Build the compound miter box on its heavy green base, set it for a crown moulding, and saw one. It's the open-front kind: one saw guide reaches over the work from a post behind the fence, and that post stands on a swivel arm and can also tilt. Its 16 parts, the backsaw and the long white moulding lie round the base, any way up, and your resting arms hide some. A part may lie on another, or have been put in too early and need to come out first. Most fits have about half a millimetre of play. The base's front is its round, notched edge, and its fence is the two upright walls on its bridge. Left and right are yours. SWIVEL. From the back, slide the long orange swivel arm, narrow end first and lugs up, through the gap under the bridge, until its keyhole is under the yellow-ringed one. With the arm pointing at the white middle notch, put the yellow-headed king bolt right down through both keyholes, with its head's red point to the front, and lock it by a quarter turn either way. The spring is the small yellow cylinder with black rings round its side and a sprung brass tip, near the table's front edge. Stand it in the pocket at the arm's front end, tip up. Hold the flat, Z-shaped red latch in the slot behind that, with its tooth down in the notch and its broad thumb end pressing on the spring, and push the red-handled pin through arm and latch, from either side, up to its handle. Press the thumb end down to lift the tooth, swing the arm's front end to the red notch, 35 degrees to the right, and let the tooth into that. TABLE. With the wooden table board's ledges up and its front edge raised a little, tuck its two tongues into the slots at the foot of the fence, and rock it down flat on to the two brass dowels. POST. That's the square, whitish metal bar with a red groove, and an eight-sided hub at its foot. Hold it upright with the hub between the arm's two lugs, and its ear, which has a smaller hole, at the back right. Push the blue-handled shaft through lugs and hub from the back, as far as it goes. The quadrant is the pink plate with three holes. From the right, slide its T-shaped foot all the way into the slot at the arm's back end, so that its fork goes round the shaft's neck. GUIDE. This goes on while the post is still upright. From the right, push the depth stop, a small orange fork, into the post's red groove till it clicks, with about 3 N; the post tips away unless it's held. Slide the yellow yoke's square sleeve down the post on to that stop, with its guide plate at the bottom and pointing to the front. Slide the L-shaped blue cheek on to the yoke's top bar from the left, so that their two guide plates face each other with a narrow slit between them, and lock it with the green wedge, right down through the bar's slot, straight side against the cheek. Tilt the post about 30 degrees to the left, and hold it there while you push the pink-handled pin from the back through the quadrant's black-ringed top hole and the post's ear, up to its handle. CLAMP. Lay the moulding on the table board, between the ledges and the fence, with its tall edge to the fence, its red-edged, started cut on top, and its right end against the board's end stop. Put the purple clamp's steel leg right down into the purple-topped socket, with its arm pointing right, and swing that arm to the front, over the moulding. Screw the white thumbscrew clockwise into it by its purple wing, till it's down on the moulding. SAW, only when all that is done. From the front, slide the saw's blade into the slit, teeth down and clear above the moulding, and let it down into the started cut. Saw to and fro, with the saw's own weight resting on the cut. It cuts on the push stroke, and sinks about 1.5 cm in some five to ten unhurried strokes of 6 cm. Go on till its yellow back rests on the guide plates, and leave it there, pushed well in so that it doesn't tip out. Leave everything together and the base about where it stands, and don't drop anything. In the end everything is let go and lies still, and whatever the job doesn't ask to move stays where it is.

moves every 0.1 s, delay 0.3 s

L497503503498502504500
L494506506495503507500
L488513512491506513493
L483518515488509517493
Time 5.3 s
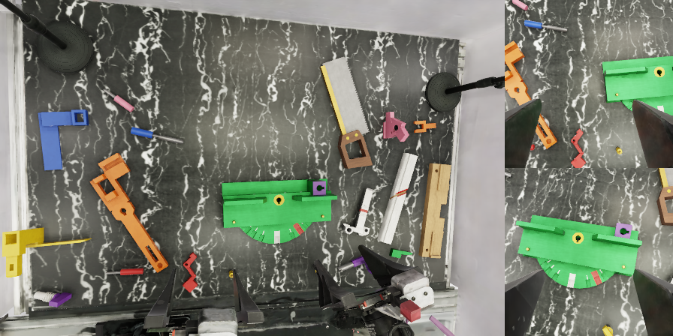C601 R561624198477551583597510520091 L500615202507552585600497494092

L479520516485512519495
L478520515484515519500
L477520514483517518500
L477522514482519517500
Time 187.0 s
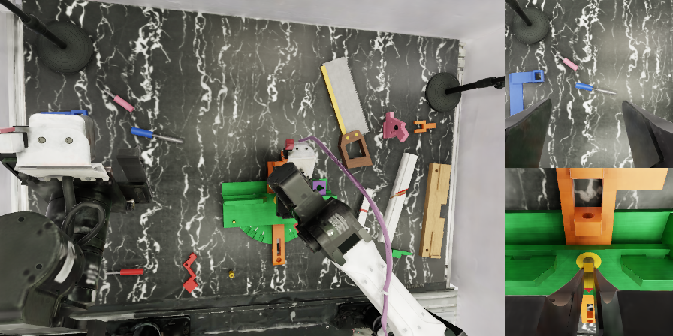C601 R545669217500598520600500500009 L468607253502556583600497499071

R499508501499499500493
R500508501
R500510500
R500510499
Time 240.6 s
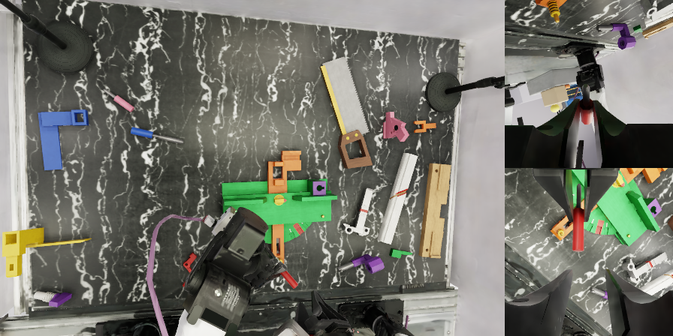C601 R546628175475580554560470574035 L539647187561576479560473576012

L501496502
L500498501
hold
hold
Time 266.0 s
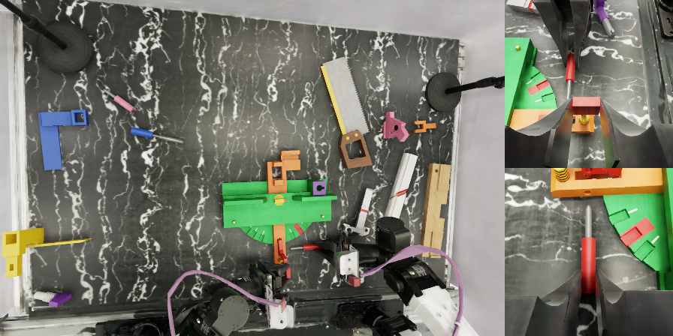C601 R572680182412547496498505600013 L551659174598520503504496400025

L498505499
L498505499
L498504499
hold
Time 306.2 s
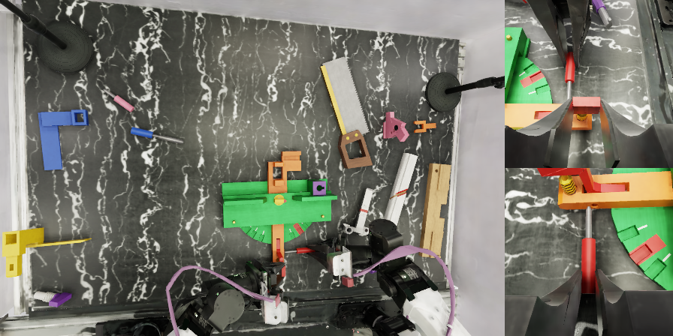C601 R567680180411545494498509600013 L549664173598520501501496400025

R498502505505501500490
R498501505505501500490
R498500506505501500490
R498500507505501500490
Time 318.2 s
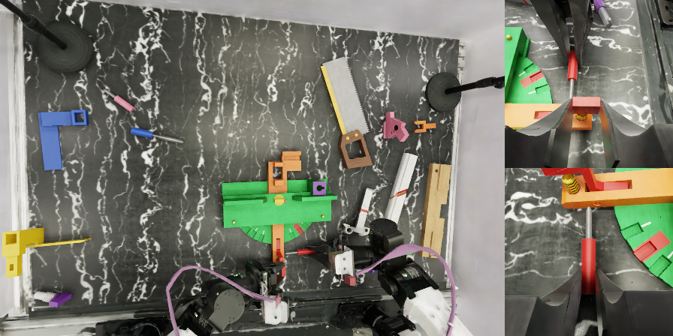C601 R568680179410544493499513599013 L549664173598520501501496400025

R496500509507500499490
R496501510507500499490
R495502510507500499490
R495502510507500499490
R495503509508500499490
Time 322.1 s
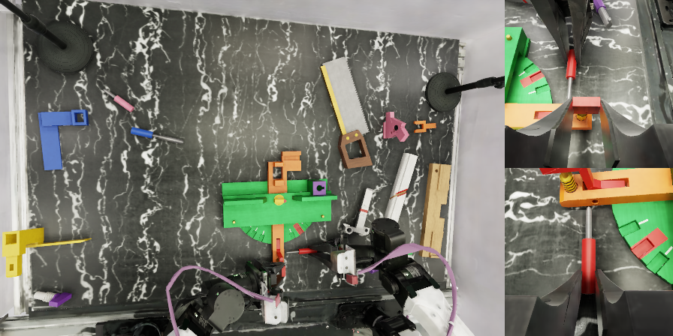C601 R568680180410543494499513599013 L549664173598520501501496400025

hold
hold
L501499501
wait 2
L501499501
L501499501
hold
R500501502502500499490
R499501504503500498490
R498501505504500498490
R497501506505499498490
R497501507506499498490
R497501509507500497490
R497501509507500497490
R497501509507500497490
R497501509507500498490
R497501509507500498490
R497501509508499498490 L501499501
R497501509508499498490
R497501508508499498490 L501499501
R497501508507500498490
R497501509507500498490 L501499501
R497501508508499498490
R497501509508499498490
R497501509508499498490 L501499501
R497501509508499498490 L501499501
R497501508508499498490 L501499501
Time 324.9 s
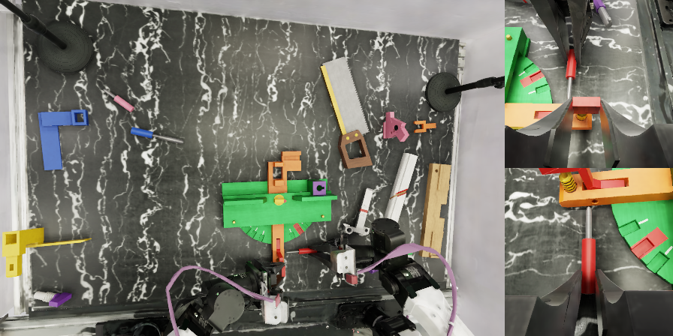C601 R568680180410543494500513599013 L549664173598520500501496400025

R497501508508499498490 L501499501
R497501508508499498490
R497501508508499498490
R497501508508499498490 L501499501
R497501509508499498490 L501499501
R497501508508499498490 L501499501
R497501508508499498490 L501499501
R497501508508499498490 L501499501
R497501508508499498490 L501499501
R497501508508499498490
R497501508508499498490 L501499502
R497501509508499498490 L501499501
R497501508508499498490 L501499501
R497501508508499498490 L501499502
R497501508508499498490 L501499501
R497501508508499498490 L501499501
R497501508508499498490 L501499502
R497501508508499498490 L501499501
R497501509508499498490 L501499501
R497501508508499498490 L501500501
R497501509508499498490 L501499502
R497501509508499498490 L501499501
R497501508508499498490 L501499501
R497501508508499498490 L501499502
R497501508508499498490 L501499502
R497501508508499498490 L501499501
R497501508508499498490 L501499502
R497501508508499498490 L501499502
R497501508508499498490 L501499502
R497501508508499498490 L501499502
R497501508508499498490 L501499502
R497501508508499498490 L502499502
R497501508508499498490 L501499502
R497501508508499498490 L501499502
R497501509508499498490 L501499502
R497501508508499498490 L502499502
R497501508508499498490 L501499502
R497501508508499498490 L501499502
R497501508508499498490 L501499502
R497501508508499498490 L501499502
R497501508508499498490 L501499502
R497501509508499498490 L501499502
R497501508508499498490 L501499502
R496502509508499498490 L501499502
R496502510508499498490 L502499502
R495502509508499498490 L501499502
R495503508507499498490 L501499502
R495502507507499498490 L502499501
R495502506507500498490 L502499501
R495501506507500498490 L501499502
R495500507507500498490 L501499502
R495500507507499498490 L501499502
R495500508506499499490 L502499501
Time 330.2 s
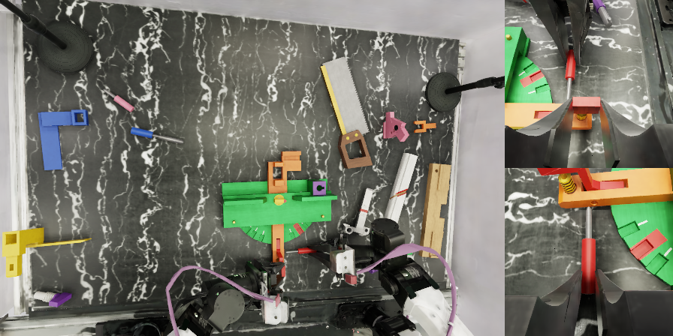C601 R568680180410544494500512599013 L549664173598520500501496400025

R494501508507499499490 L501499502
R494502509507499499490 L501499502
R493502508507499499490 L501499501
R494503506506499499490 L502499501
R494502506506499499490 L502499502
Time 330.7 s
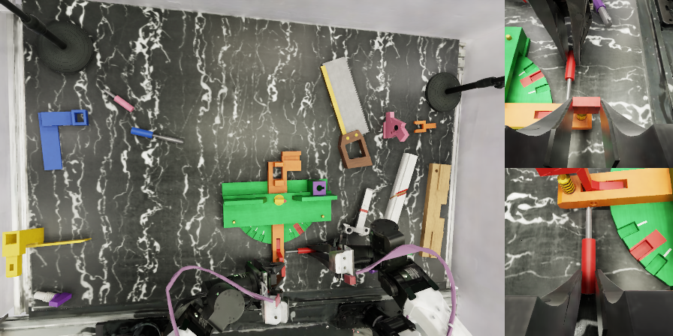C601 R568680180410544495500512599013 L549664173598520500501496400025

R494501505506499499490 L501499502
R494501505505499499490 L501499501
R495501505505499499490 L502499501
R495501505505499499490 L502499502
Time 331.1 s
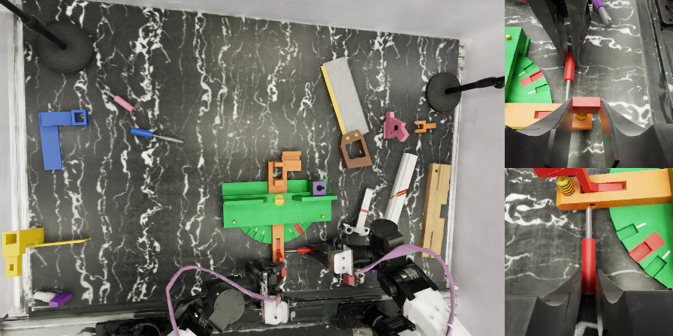C601 R567680180411544495500512599013 L549664173598520500501496400025

R495501506506499499490 L502499501
R495501506506499499490 L501499501
R495501506506499499490 L502499501
R495501506506499499490 L501499501
R496501506506499499490 L502499501
R496501506506499499490 L501499501
R496501506506499499490 L501499501
R496501506506499499490 L501499501
R495501506506499499490 L502499501
R496501506506499499490 L502499501
R498501503503500500490 L502499501
R500501501500500500490 L501499502
R500501500 L501499501
R500501501 L501499501
R499501501502499500490 L501499501
R502501500 L502499501
R505501499500499500490 L502499501
R506501499 L502499501
R505501499 L501499502
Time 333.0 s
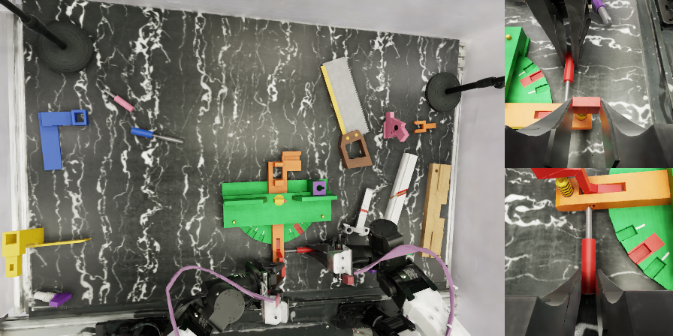C601 R567680180411545495500511599013 L549664173598520500501496400025

R503501499 L501499502
L501499501
L502499501
L502499501
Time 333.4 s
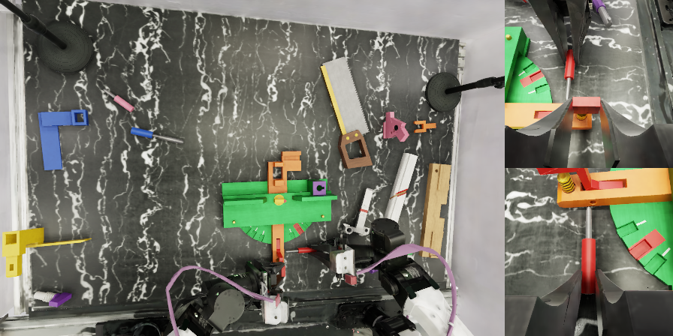C601 R568680180410544494499511599013 L549664173598520500501496400025

L502499502
L501499501
L501499501
L502499501
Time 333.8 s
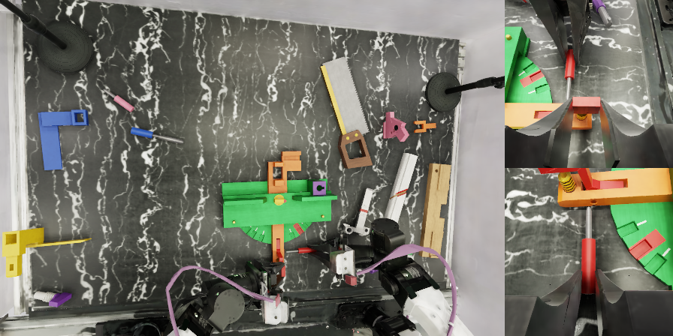C601 R568680180410544494499511599013 L549664173598520500501496400025

L502499501
L501499501
L501499501
L501499501
L502499501
L502499501
L502499501
L501499502
R500501501 L501499502
R499501502501500499490 L501499501
R499501503502500499490 L502499501
R498501504503500499490 L502499501
R497501505504500499490 L502499501
R496501506505500499490 L501499502
R497501506505500499490 L501499502
R497501507505500499490 L501499501
R497501507505500499490 L502499501
R497501507506500499490 L502499501
R498501507505500499490 L502499501
R497501507506500499490 L501499501
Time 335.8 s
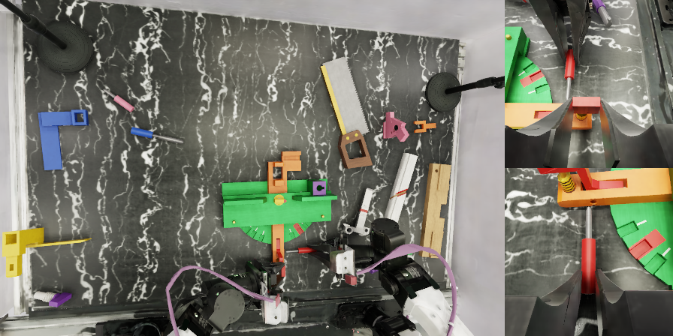C601 R568680180410544494499511599013 L549664173598520500501496400025

R498501506505500499490 L501499502
R498501505505500499490 L501499501
R498501505505500499490 L502499501
R498501506505499499490 L502499501
R498501505505499499490 L502499501
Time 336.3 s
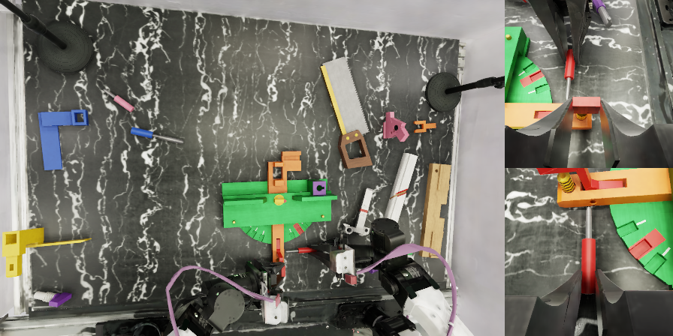C601 R568680180410544494500512599013 L549664173598520500501496400025

R498501506506499499490 L501499502
R498501506506499499490 L501499502
R498501506506499499490 L502499501
R498501506506499499490 L502499501
R498501506506499499490 L501499501
R498501506506499499490 L501499502
R498501506506499499490 L501499501
R498501506506499499490 L502499501
R498501506506499499490 L502499502
R498501506506499499490 L502499501
R498501506506499499490 L502499501
R498501506506499499490 L502499501
R498501506506499499490 L501499502
R498501506506499499490 L501499502
R498501506506499499490 L501499501
R498501506506499499490 L502499501
R498501506506499499490 L502499502
R498501506506499499490 L502499501
R498501506506499499490 L501499502
R498501506506499499490 L501499501
R498501506506499499490 L501499501
R498501506506499499490 L502499501
R498501506506499499490 L502499501
R498501506506499499490 L502499501
R498501506506499499490 L501499502
R498501507506499499490 L501499502
R498501507506499499490 L501499501
R498501506506499499490 L502499501
R498501506506499499490 L502499501
R498501506506499499490 L502499502
R498501506506499499490 L501499502
R498501506506499499490 L501499502
R498501506506499499490 L502499501
R498501507506499499490 L502499501
R498501507506499499490 L502499502
R498501506506499499490 L501499502
R498501506506499499490 L501499502
R498501506506499499490 L502499501
R498501506506499499490 L502499502
R498501506506499499490 L502499502
R498501506506499499490 L501499502
R498501506506499499490 L502499501
R498501506506499499490 L502499501
R498501506506499499490 L502499502
R498501507506499499490 L501499502
R498501506506499499490 L501499502
R497501507506499499490 L502499501
R496501508506499499490 L502499501
R496502507506499499490 L501499502
R496503506506499499490 L501499502
R496502505506499499490 L501499501
R496502504505500499490 L502499501
R496501503505500499490 L501499502
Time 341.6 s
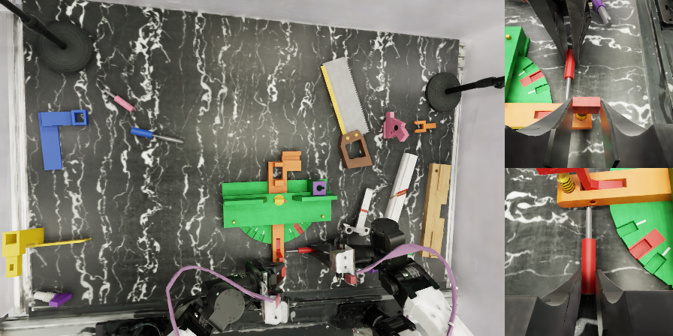C601 R568680180410544495500512599013 L549664173598521500501496400025

R496500503505500499490 L502499501
R496500504505499499490 L502499501
R496500505504499499490 L502499502
R495501505504499499490 L501499502
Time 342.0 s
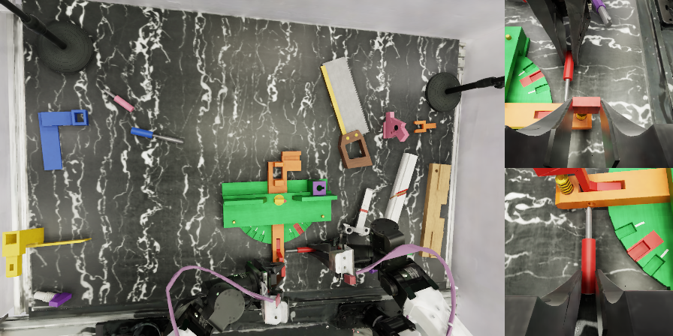C601 R568680181410544495500511599013 L549664173598521500501496400025

R495502506504499499490 L501499501
R494502505504499499490 L502499501
R495502504504499500490 L502499501
R495502504504499500490 L502499501
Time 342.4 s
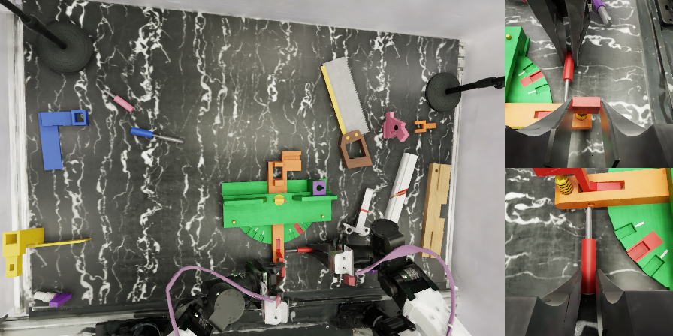C601 R567680181411545495500510599013 L549664173598521500501496400025

R495501504504499500490 L501499502
R496501503503499499490 L501499502
R496501502503499499490 L501499501
R496501502503499499490 L502499501
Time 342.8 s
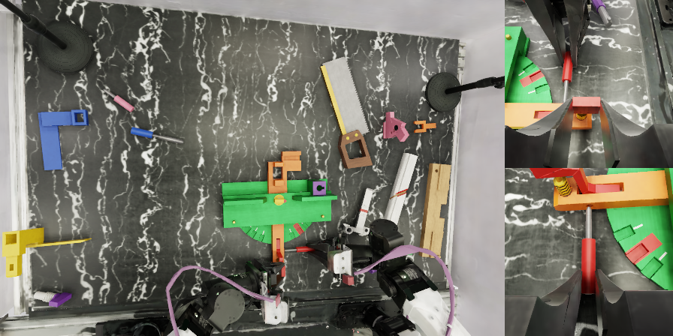C601 R567680181411545496500510600013 L549664173598521500501496400025

R496501503503499500490 L502499502
R496501503503499500490 L502499502
R496501503503499500490 L501499501
R496501503503499500490 L502499501
R496501503503499500490 L502499501
R496501503503499500490 L501499501
R496501503503499500490 L501499501
R496501503503499500490 L501499501
R497501503503499500490 L502499501
R497501502503499500490 L502499501
R500501503503499500490 L502499501
R503501503503499500490 L501499501
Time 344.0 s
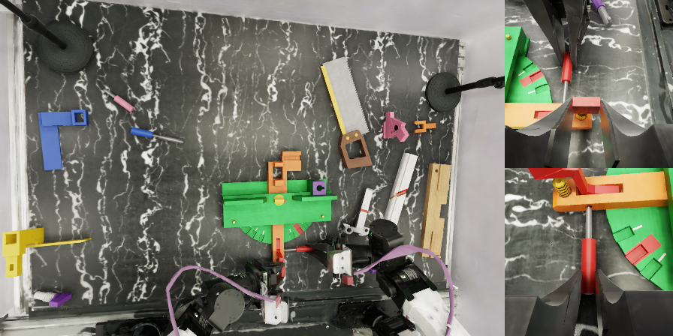C601 R567680181411545496500510600013 L549664173598521500501496400025

R502501504503499500490 L501499502
R501502504503499500490 L501499501
R500502503 L502499501
R500503502 L502499501
R500502501 L501499501
R500501500 L501499501
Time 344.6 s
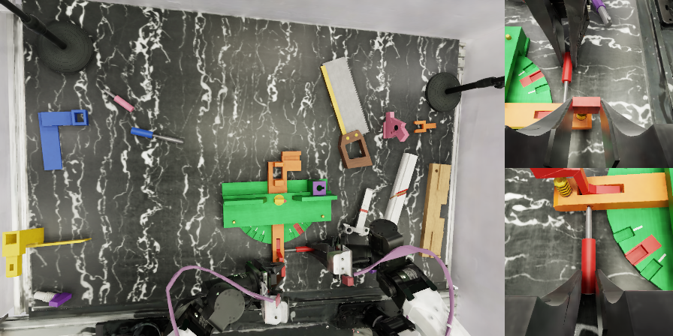C601 R567680181411544495499509600013 L549664173598521500501496400025

R499500501 L501499502
R499499501 L502499501
R499499503 L502499501
R499500504 L501499501
R499501504 L501499502
R498502504 L501499501
R498502503 L502499501
R498502502 L501499501
R498501502 L502499501
R498500501 L501499501
R498500502 L502499501
R498499503 L501499501
R497500503 L502499501
R497501503 L502499501
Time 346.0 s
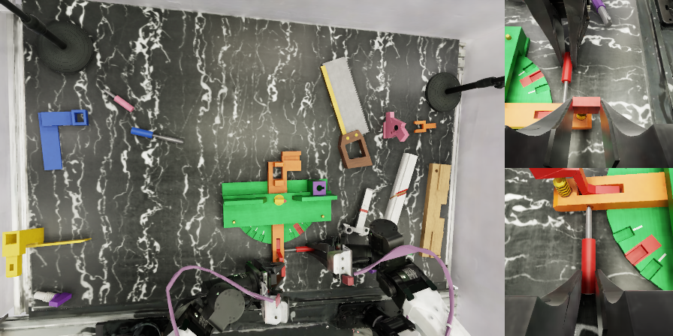C601 R567680181411544496500509600013 L549664173598521500501496400025

R497501503503499499490 L501499501
R497501503503499499490 L501499501
R497501503503499500490 L501499501
R497501503503499500490 L502499501
R497501503503499500490 L502499501
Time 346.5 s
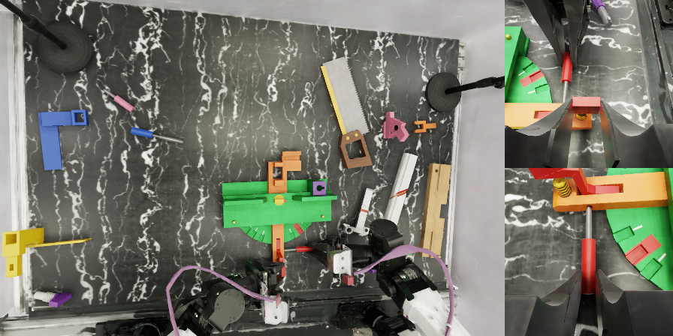C601 R567680181411544496500510600013 L549664173598521500501496400025

R497501503503499499490 L501499501
R497501503503499500490 L501499501
R497501503503499500490 L501499501
R497501503503499500490 L502499501
R497501503503499500490 L502499501
R497501503503499499490 L501499501
R497501503503499500490 L501499501
R497501503503499500490 L501499501
R500501503503499499490 L501499501
R503501504503499499490 L502499501
R502502505 L502499501
R502502505 L501499501
R501503503 L501499501
R500503501 L501499501
R500502500 L502499501
R500501499 L502499501
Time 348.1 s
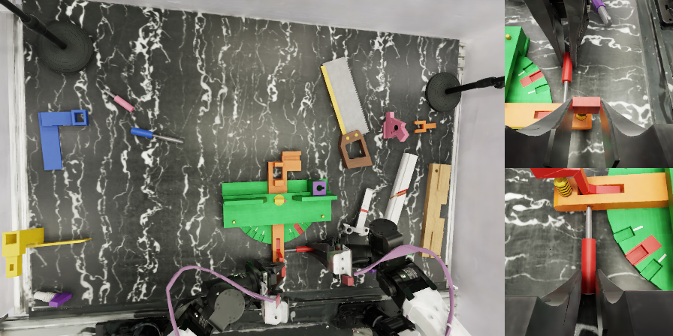C601 R567680181411545495499509600013 L549664173598521500501496400025

R500499501 L502499501
R500498502 L501499501
R500499504 L501499502
R499500505 L501499501
R499501505 L502499501
R499503504 L501499501
R499503503 L502499501
R498503501 L502499501
R498501501 L502499501
R498500500 L501499502
R498499502 L501499501
R498498503 L501499501
R497499503 L501499501
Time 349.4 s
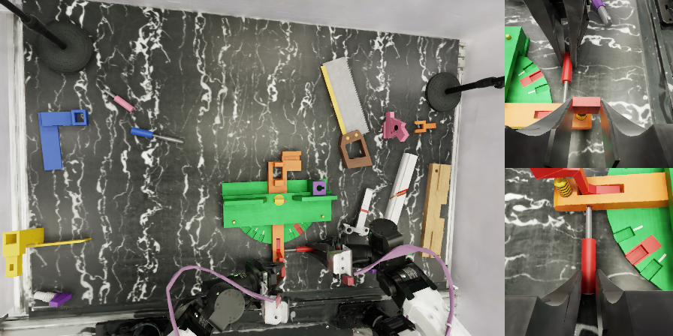C601 R567680181411544495499509600013 L549664173598521500501496400025

R497501503 L501499501
R497501503 L502499501
R497501503 L501499501
R497501503 L502499501
R497501503503500500490 L501499501
R497501503503500500490 L502499501
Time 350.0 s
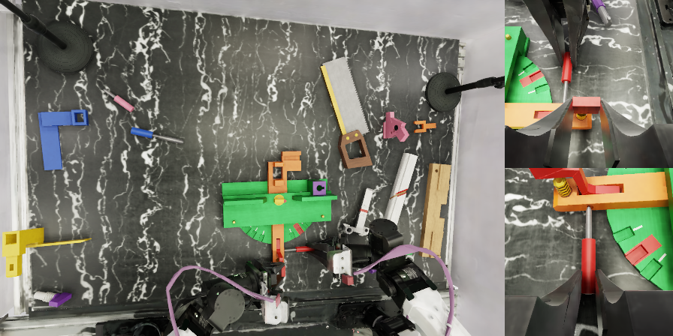C601 R567680181411545495500510600013 L549664173598521500501496400025

R497501503503499500490 L501499501
R498501502503499499490 L502499501
R498501502503499499490 L501499501
R497501503503499500490 L502499501
R497501503503499500490 L501499501
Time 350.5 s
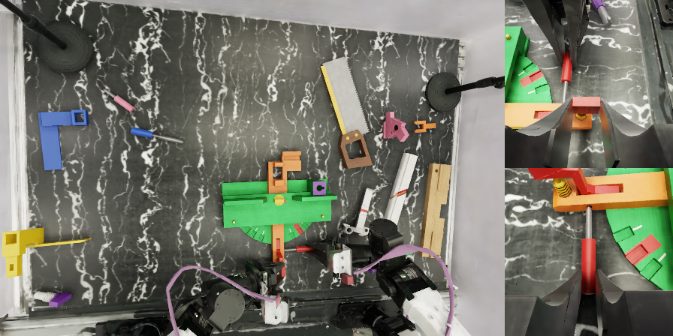C601 R567680181411545495500510599013 L549664173598521500501496400025

R497501503503499500490 L501499501
R497501503504499500490 L501499501
R497501503504499500490 L502499501
R499501501502500500490 L502499501
R500501500499500500490 L501499501
R501501500500500500490 L501499501
R501501501501500500490 L501499501
R503501500 L502499501
R506501499499499500490 L501499501
R506501499 L501499501
R505501499 L501499501
R504501499 L502499501
R503501499 L502499501
R503501499 L502499501
R503501499 L501499501
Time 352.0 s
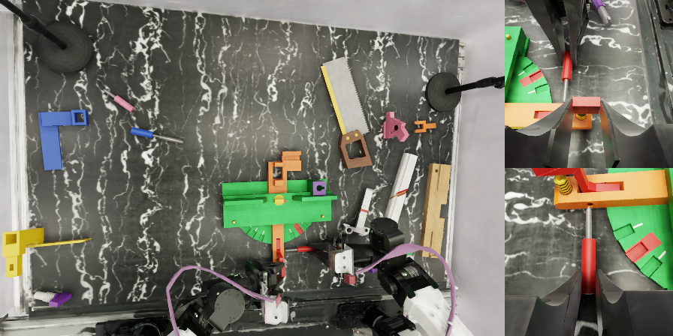C601 R567680181410544495499510600013 L549664173598521500501496400025

R502501499 L501499502
R502501499 L501499501
L502499501
L501499501
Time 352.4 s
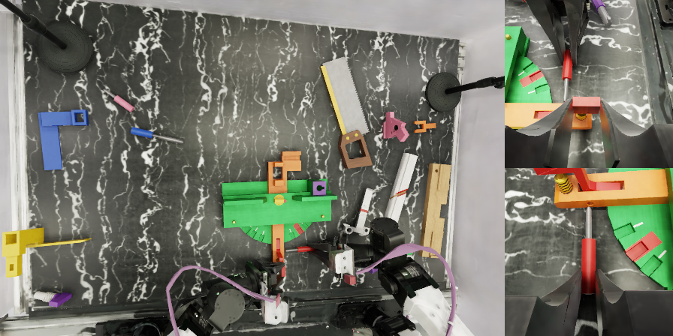C601 R568680181410544494499510600013 L549664173598521500501496400025

L501499501
L501499501
L502499501
L502499501
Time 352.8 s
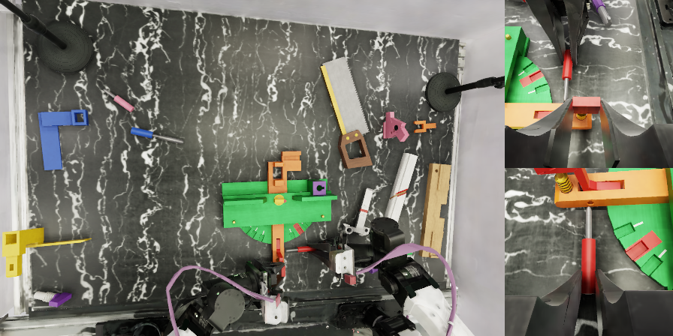C601 R568680181410544494499510600013 L549664173598521500501496400025

L501499501
L501499502
L501499501
L502499501
L502499502501500500490
L502498501501500501490
L502498501501500502490
L502499501500499503490
L501499502501499503490
L500499502
L500499502
hold
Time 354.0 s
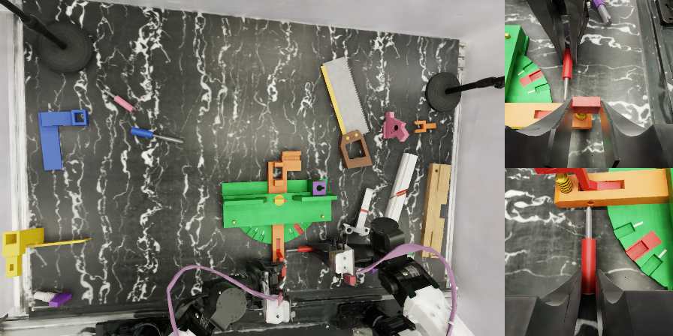C601 R568680181410544494499510600013 L549664173597523500501495400025

L500499502
L500499502
L500499502
L500499502
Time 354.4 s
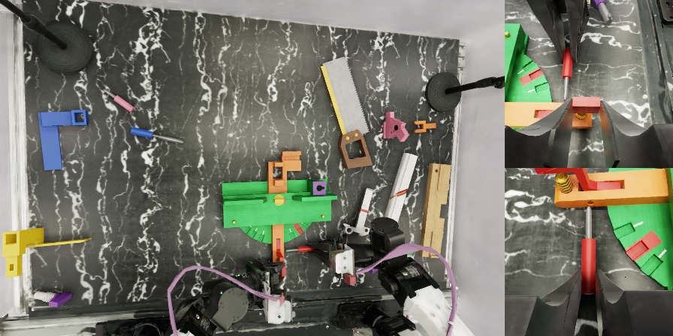C601 R568680181410544494499510600013 L549664173597524500501495400025

L500499502
L501499502
L501499502
hold
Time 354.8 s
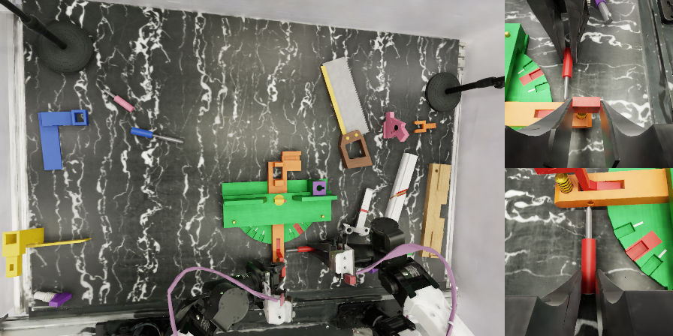C601 R568680181410544494499510599013 L549664173597524501502495400025

L500499502
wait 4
R500501500500501499490
R500501501501501499490
R499501502
R498501502503500499490
R498501502
R498501502
R499501503
R499501503
R499501503
R499501503
R499501503
R499501503
R499501503
R499501503
R499501503
R499501503
R499501503
R499501503
R499501503
R499501503
R499501503
R499501503
R499501503
R499501503
R499501503
R499501503
R499501503
R499501503
R499501503
R499501503
R499501503
R499501503
R499501503
R499501503
R499501503
R499501503
R499501503
R499501503
R499501503
R499501503
R499501503
R499501503
R499501503
R499501503
R499501503
R499501503
R499501503
R499501503
R499501503
R499501503
R499501503
R499501503
R499501503
R499501503
R499501503
R499501503
R499501503
R499501503
R499501503
R499501503
R499501503
R498501504
R498501505
R497502504
R497503503
R497502502503500499490
R496501502503500499490
R496501502504500499490
R496500502504500499490
R495500503504499499490
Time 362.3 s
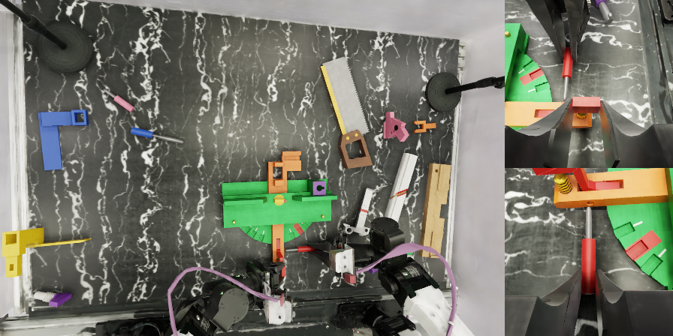C601 R568680181410544495500511599013 L549664173597524501502495400025

R495500504504499500490
R494501504504499500490
R494502504504499500490
R494502504504499500490
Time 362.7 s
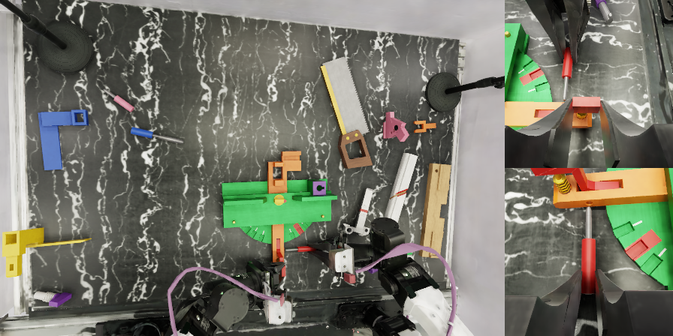C601 R568680181411545495500512599013 L549664173597524501502495400025

R493503502504499500490
R493502502504499500490
R493501502504498500490
R494501501504498500490
R495501502504499500490
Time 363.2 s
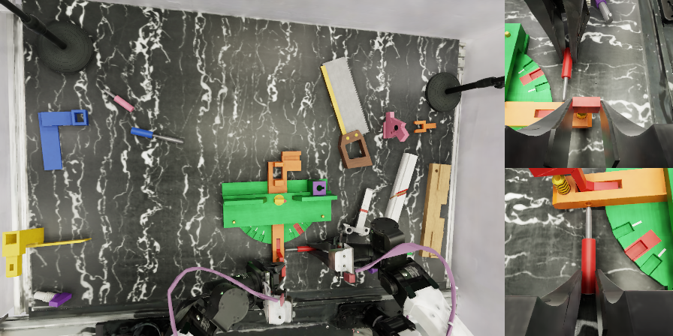C601 R567680181411545495501512599013 L549664173597524501502495400025

R495501502504499500490
R495501502504499500490
R495501501504498500490
R495501501504498500490
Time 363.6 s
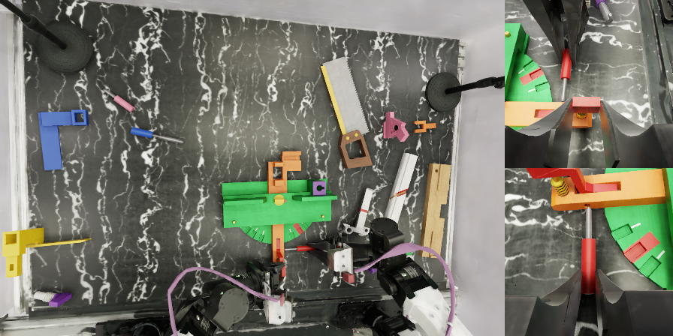C601 R567680181411545496501512599013 L549664173597524501502495400025

R495501501504498500490
R495501502504498500490
R495501502504498500490
R495501501504498500490
R495501501504498500490
R495501501504498500490
R495501501504498500490
R498501501502499500490
R500501500500500500490
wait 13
R499500499
R500499499501499498490
R500499499501499497490
R501498499502498497490
R501497500502498496490
R502497501503499496490
R502496501504499496490
